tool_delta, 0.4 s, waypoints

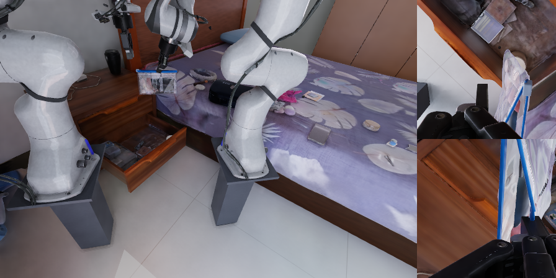R -195 374 932, -35 92 17, 18 25 -95, 2. L -327 327 935, 13 97 -19, -19 21 96, 66. Camera 895, 8 64 77, 99 -12 0

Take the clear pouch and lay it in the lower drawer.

R468493510501495496499 L487498493496500498501
